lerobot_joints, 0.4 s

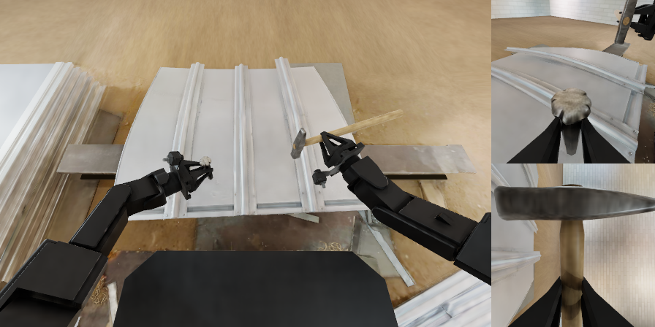R joints -19 41 59 -77 46 -30 5, 577 -188 334, 86 50 -1, 1 1 100, 18. L joints 7 -23 -16 70 10 -47 10, 522 133 261, 55 -80 -22, -82 -57 5, 21. Torso joints 300. Base. Camera 218 25 808, 50 0 -86, 0 -100 1
{"right_j1.pos": -18.8, "right_j2.pos": 40.5, "right_j3.pos": 59.3, "right_j4.pos": -77.2, "right_j5.pos": 46.3, "right_j6.pos": -30.3, "right_j7.pos": 4.9, "right_grip.pos": 18, "left_j1.pos": 6.9, "left_j2.pos": -22.9, "left_j3.pos": -16.1, "left_j4.pos": 70.0, "left_j5.pos": 10.3, "left_j6.pos": -46.7, "left_j7.pos": 10.1, "left_grip.pos": 21, "t1.pos": 300.0, "forward.pos": 0.0, "left.pos": 0.0, "turn_left.pos": 0.0}

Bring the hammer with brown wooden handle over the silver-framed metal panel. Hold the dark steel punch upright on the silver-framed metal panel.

{"right_j1.pos": -18.8, "right_j2.pos": 40.6, "right_j3.pos": 59.3, "right_j4.pos": -77.2, "right_j5.pos": 46.3, "right_j6.pos": -30.3, "right_j7.pos": 4.9, "right_grip.pos": 0, "left_j1.pos": 6.9, "left_j2.pos": -22.9, "left_j3.pos": -16.1, "left_j4.pos": 70.0, "left_j5.pos": 10.3, "left_j6.pos": -46.7, "left_j7.pos": 10.1, "left_grip.pos": 0, "t1.pos": 300.0, "forward.pos": 17.6, "left.pos": -8.2, "turn_left.pos": 0.8}
